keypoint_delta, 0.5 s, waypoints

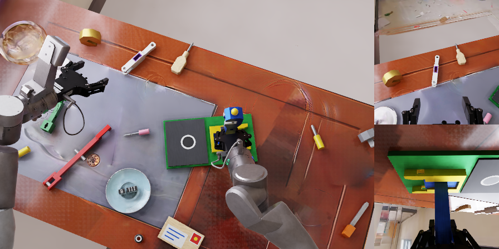R 106 992 306, -6 72 69, -100 0 -8, 24. L -230 913 427, 50 58 64, 80 -3 -60, 70. Camera 1093, 0 95 31, 100 0 0

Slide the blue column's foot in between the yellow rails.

R498500500486500498515500501
